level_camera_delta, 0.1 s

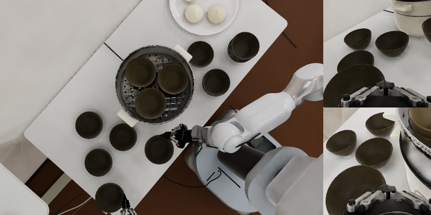R 6 1084 -48, -73 68 -1, 18 21 96, 3. L -145 1083 -290, -24 57 79, 97 21 14, 3. Camera 1201, 0 100 6, 100 0 0

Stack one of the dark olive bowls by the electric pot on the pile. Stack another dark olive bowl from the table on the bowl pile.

R500498500500500500497 L500498501500500500497
